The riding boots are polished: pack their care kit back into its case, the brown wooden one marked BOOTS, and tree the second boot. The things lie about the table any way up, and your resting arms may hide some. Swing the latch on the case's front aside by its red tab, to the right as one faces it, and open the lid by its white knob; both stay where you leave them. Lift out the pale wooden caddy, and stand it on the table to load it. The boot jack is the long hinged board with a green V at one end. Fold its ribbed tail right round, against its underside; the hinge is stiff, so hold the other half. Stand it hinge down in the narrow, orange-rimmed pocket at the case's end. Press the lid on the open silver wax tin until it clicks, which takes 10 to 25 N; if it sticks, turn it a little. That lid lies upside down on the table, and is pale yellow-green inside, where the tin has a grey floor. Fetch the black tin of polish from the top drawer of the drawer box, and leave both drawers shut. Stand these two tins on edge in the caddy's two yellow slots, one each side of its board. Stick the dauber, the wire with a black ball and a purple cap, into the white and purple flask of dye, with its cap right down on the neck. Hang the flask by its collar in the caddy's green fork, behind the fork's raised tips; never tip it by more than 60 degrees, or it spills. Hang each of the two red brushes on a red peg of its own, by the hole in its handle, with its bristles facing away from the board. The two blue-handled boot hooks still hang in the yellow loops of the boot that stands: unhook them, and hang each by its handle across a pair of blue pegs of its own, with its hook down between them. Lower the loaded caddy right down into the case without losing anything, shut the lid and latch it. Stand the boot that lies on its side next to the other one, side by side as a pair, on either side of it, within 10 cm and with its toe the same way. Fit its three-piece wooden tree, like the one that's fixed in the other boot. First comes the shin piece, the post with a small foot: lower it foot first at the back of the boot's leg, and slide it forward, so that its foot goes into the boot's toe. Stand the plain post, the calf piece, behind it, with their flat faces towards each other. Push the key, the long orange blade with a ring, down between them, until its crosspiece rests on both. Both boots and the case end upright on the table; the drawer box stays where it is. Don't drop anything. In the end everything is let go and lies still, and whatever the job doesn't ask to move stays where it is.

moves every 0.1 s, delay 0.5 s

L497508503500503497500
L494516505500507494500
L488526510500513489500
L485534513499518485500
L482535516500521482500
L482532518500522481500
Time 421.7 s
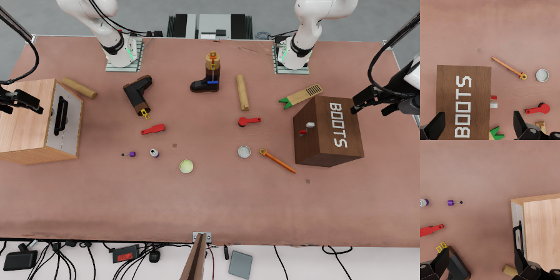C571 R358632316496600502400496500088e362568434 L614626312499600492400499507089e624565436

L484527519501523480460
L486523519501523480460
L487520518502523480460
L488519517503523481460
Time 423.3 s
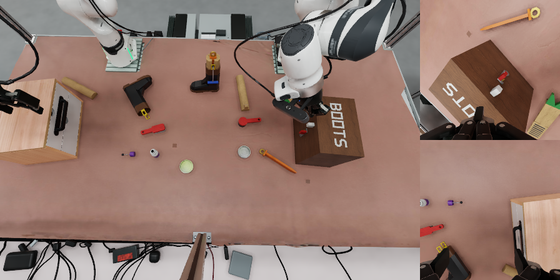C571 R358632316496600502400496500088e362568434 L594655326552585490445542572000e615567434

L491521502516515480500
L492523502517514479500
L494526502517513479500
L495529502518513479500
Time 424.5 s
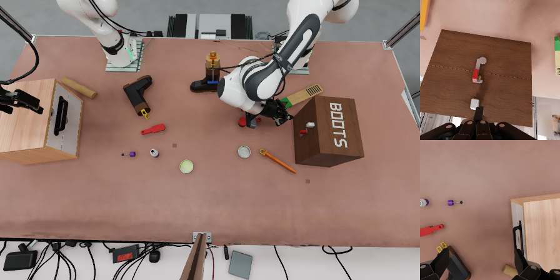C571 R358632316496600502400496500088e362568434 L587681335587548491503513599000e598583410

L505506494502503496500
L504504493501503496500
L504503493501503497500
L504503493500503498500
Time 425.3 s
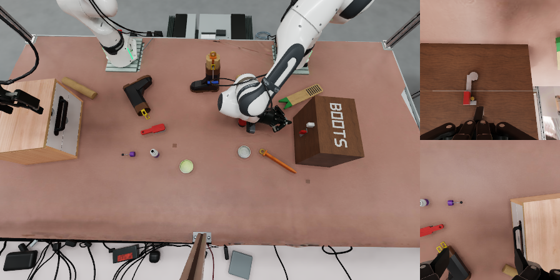C571 R358632316496600502400496500088e362568434 L591696336592539493508500600000e594592402

L502503493499503499500
L502501493499503499500
L501499493499503499500
L501499493499503499500
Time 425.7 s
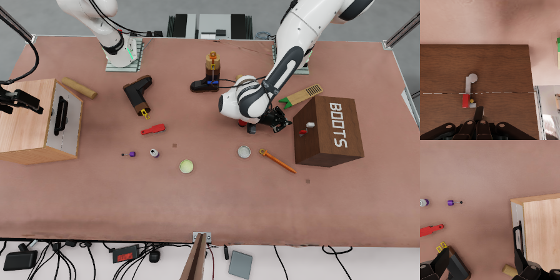C571 R358632316496600502400496500088e362568434 L593697336592538493508499600000e594593402

L501499493499503499500
L500500495
L500500498
hold
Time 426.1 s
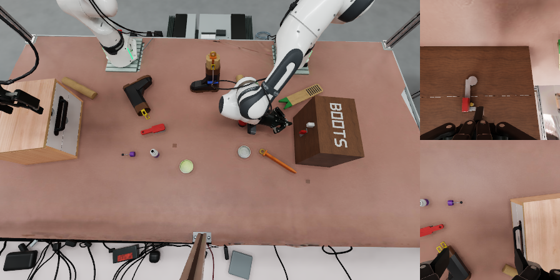C571 R358632316496600502400496500088e362568434 L593699336592538493508499600000e594593401

hold
hold
hold
hold
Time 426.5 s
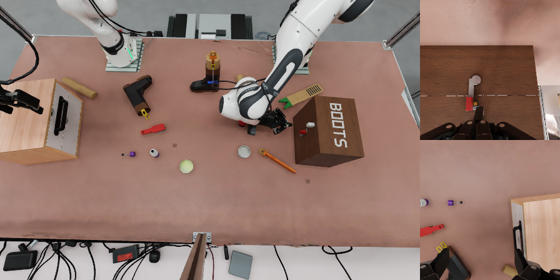C571 R358632316496600502400496500088e362568434 L593699335592538491510500600000e593594401

L510503499
L519506497
L524508497
L526508498
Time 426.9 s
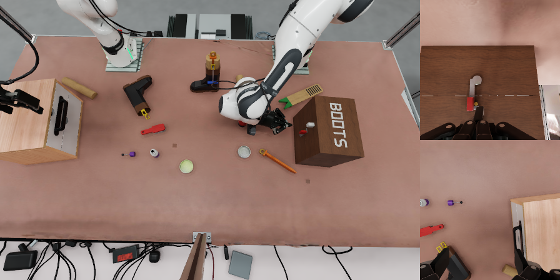C571 R358632316496600502400496500088e362568434 L593699334592537490511500599000e593594401

L526507499
L525506499
L523505500
L522503500
L515500501
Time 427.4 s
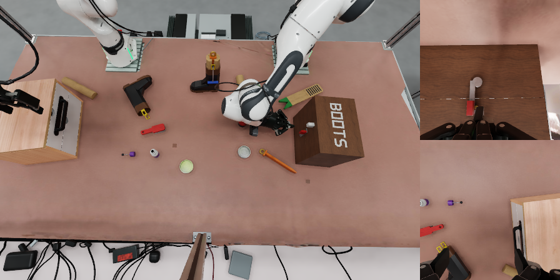C571 R358632316496600502400496500088e362568434 L597701333593536490511499599000e594594401

L510497502498499502500
L505495503497500502500
L503494503497500502500
L502494499497500502500
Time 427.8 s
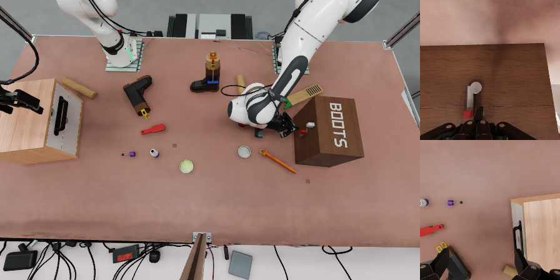C571 R358632316496600502400496500088e362568434 L604704332593536490511498599000e596594399

L502494495497499502500
L501495491
L501497488
L500499485
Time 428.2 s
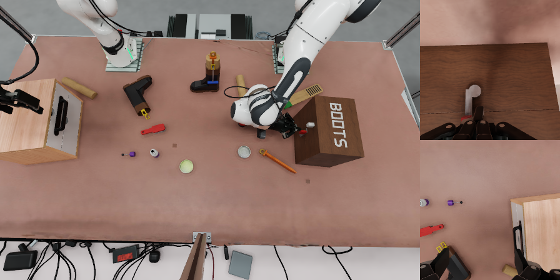C571 R358632316496600502400496500088e362568434 L606706332593536490511497599000e597594399

L499502483
L499505483
L498508483
L498512484
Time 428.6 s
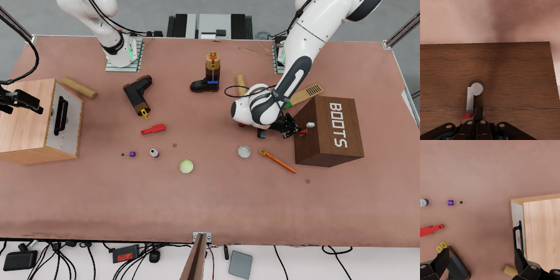C571 R358632316496600502400496500088e362568434 L606705331592537490512498599000e597593399

L498514484
L498512487
L498510490
L490504495
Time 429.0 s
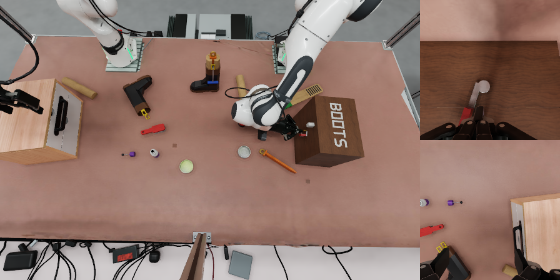C571 R358632316496600502400496500088e362568434 L607704328592537489512501599000e597593399

L482499499
L473494503
L466491507
L471484511502498499514
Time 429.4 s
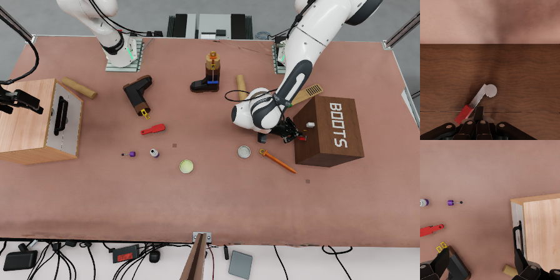C571 R358632316496600502400496500088e362568434 L607706326592537489512501599000e597595398

L477479514502497499511
L491475515503495500510
L502470516503494500500
L509468517503494501500
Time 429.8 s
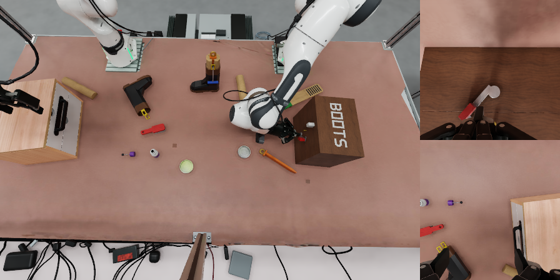C571 R358632316496600502400496500088e362568434 L603705325592538487513502599000e596596398

L511468518503495501500
L510477518503495502500
L508486518503495502500
L505494516503495502500
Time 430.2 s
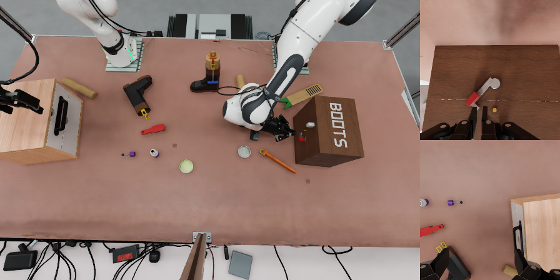C571 R358632316496600502400496500088e362568434 L597701326592536484516502599011e594595399

L503499515503495502500
L502500514503495502500
L501500513503495502500
L501498510502496501500
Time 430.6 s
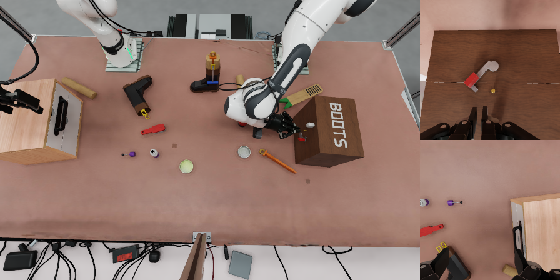C571 R358632316496600502400496500088e362568434 L599692326592536485515502599011e596591402

L501497507
L500497504
L500498502
hold
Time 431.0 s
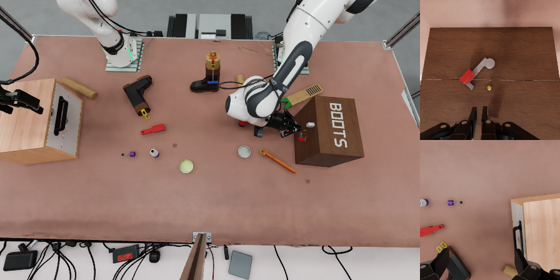C571 R358632316496600502400496500088e362568434 L599692328592536487513501599011e596589403

hold
hold
hold
L505503499
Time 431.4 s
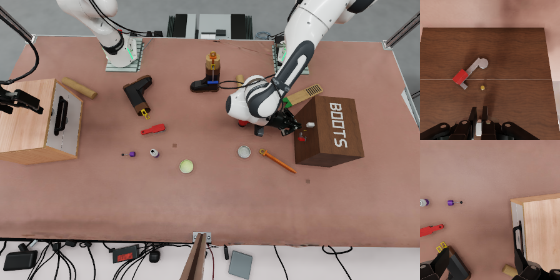C571 R358632316496600502400496500088e362568434 L600692330592537490511500599011e597589403

L511505498
L516507497
L519509496
L519510494
L518510492
L513507492498503501500
L507503491498504501500
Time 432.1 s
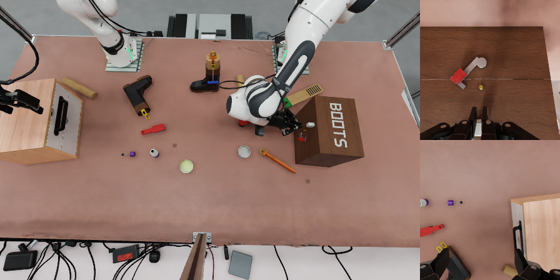C571 R358632316496600502400496500088e362568434 L600692331592537491510500599011e597589403

L504496491497504501500
L504490490497504501500
L506483490497504503500
L509477490498504504500
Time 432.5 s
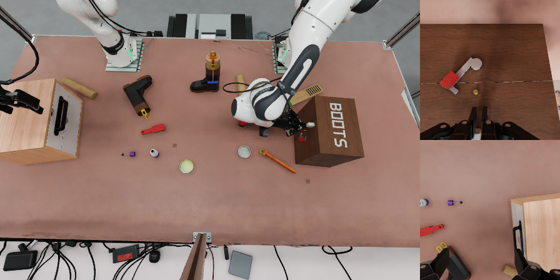C571 R358632316496600502400496500088e362568434 L606694332593537494507498600011e599589403

L513471490499504506500
L517466491499503507500
L521461493499502508500
L523459494499502509500
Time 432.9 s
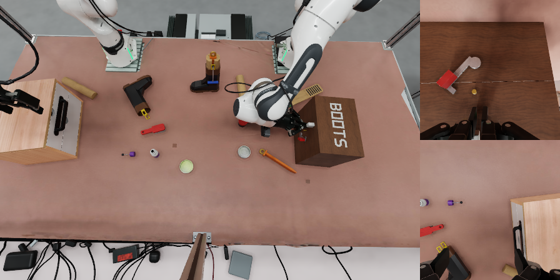C571 R358632316496600502400496500088e362568434 L608694332593537494507498600011e600588403

L526460495499502510500
L527461495499502510500
L529464495499502509500
L530466495499502509500
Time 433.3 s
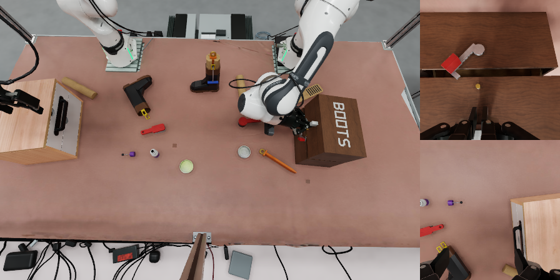C571 R358632316496600502400496500088e362568434 L610687330590542493509498600011e604582408

L531469495500502509500
L532471495500501510500
L534473495500501510500
L535474494499501510500
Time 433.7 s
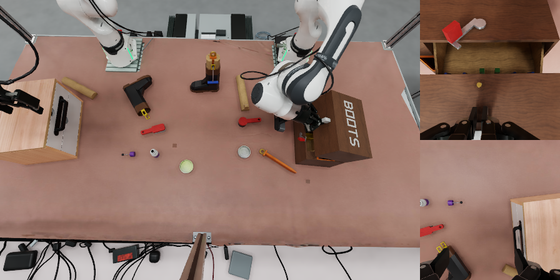C571 R358632316496600502400496500088e362568434 L616678329587549493509499600011e609575416

L536476494499501510500
L536478494499501510500
L537480494499501510500
L538482494499501510500
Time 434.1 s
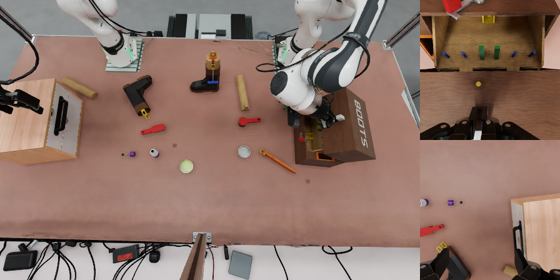C571 R358632316496600502400496500088e362568434 L624669328582557493510498599011e615570425

L538484494499501509500
L539485494499502509500
L539488493499502509500
L539490493499502510500
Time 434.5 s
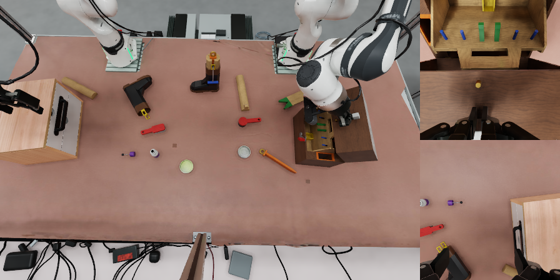C571 R358632316496600502400496500088e362568434 L635663327575566494509499600011e619566434

L539493492499501510500
L539496492500501510500
L538499492500501510500
L538501491499501510500
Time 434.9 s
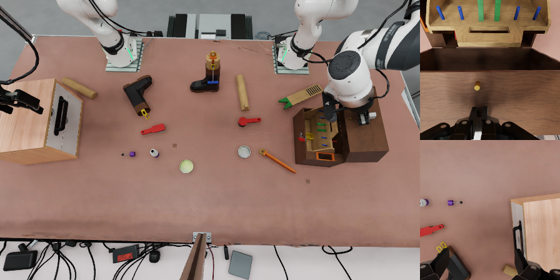C571 R358632316496600502400496500088e362568434 L647659326569572494509499600011e622565439

L536504490499501509500
L533504489499501508500
L525504489499502507500
L520505488499502506500
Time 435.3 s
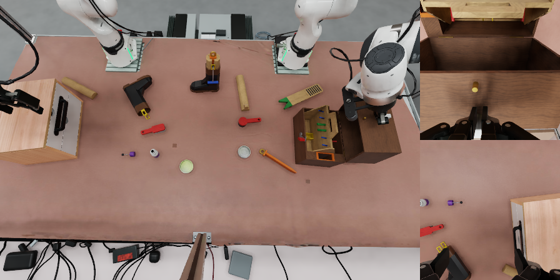C571 R358632316496600502400496500088e362568434 L659658325561579495509499600011e625564442

L517506487499502505500
L515507487499501504500
L513507487499501504500
L511508486500501503500
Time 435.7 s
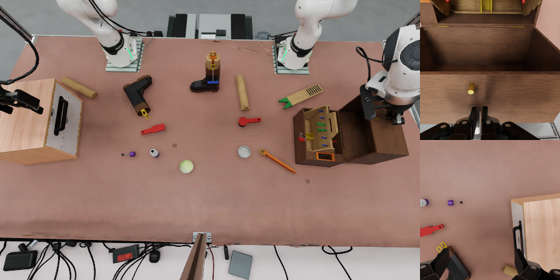C571 R358632316496600502400496500088e362568434 L670659325554584496509499600011e627564442

L511508486500501503500
L511508485500501503500
L512507484499501503500
L511506484
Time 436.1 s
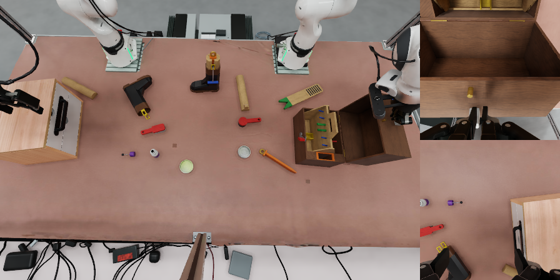C571 R358632316496600502400496500088e362568434 L674660325551586496510499600011e628564442

L509504484
L506503484
L504503484
L503503484
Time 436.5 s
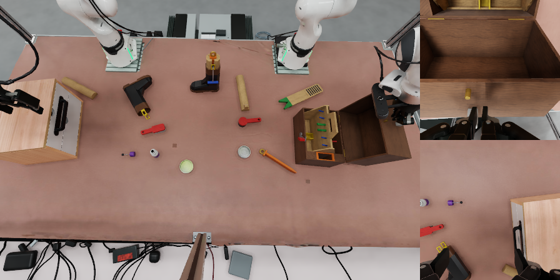C571 R358632316496600502400496500088e362568434 L677661326548588496510499600011e629564441

L503503486
L503503490
L501501494
L500500498
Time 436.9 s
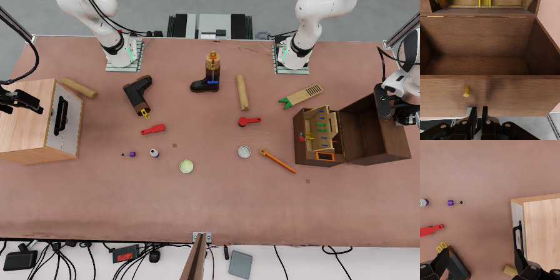C571 R358632316496600502400496500088e362568434 L678662325547588496510500600011e629564441

L499498501
L499498502
L499498503
L499498503
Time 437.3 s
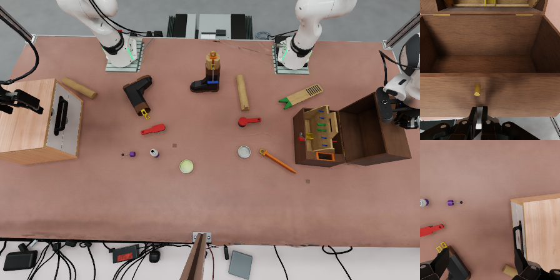C571 R358632316496600502400496500088e362568434 L679663322547588495510500599011e630565438

L499498503
L499498503
L499498503
L499498503
L499498503
L492490504
L484483505
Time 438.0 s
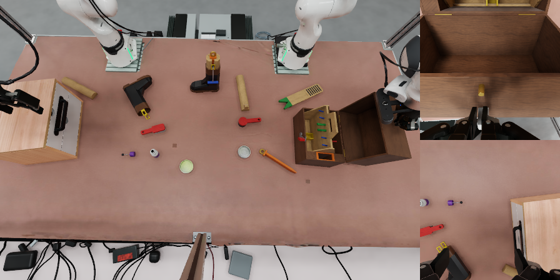C571 R358632316496600502400496500088e362568434 L679663321546588495510500599011e630565437

L475473506
L469467508
L470457507499495502500
L474451507497491504500
L478448506495485506500
L480448506493479508500
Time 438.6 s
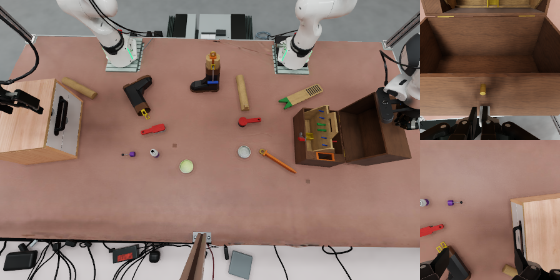C571 R358632316496600502400496500088e362568434 L678661321547588494511501599011e629565438

L479456505492476509500
L477465504491474509500
L477476503492473509523
L476483504492472509523
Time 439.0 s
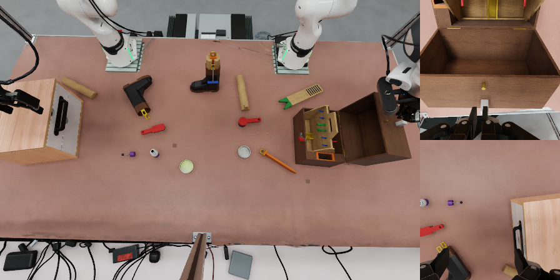C571 R358632316496600502400496500088e362568434 L670650322546589494510502599011e628564443

L476490504493472509522
L477494504493472509509
L477499504494472509500
L477502505494471509500
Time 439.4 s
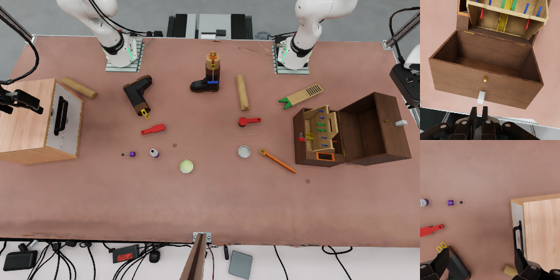C571 R358632316496600502400496500088e362568434 L664635324539592495490510599011e627563448

L477507505495471509500
L477511506496471509500
L478516506496471509500
L478521506497471508500
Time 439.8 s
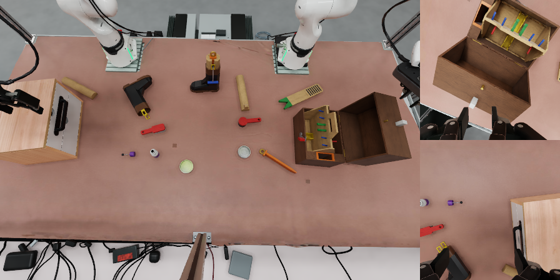C571 R358632316496600502400496500088e362568434 L657631326530595496461516591034e627563448

L478528507497471508500
L478533506497471508500
L479539505497471508500
L480544504497470508500
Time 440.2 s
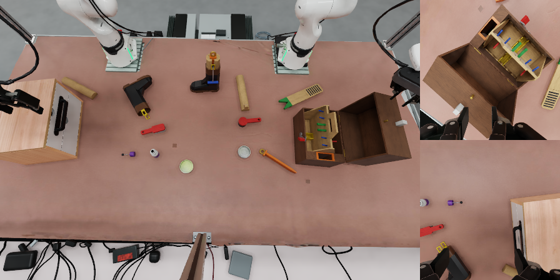C571 R358632316496600502400496500088e362568434 L650632327521598497437516576034e626563448

L481548504497472507500
L483551503498474506500
L486546502498478505500
L489543501499481504500
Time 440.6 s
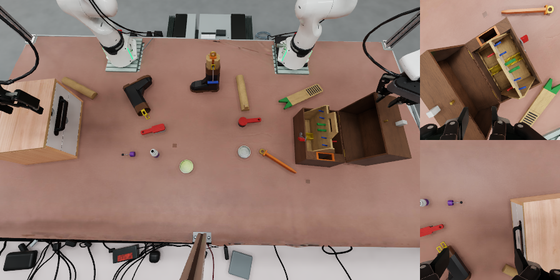C571 R358632316496600502400496500088e362568434 L643639329513599500418511556034e626563448

L492539499499484504500
L493536498500486503500
L495532497500489502500
L496528496500490502500
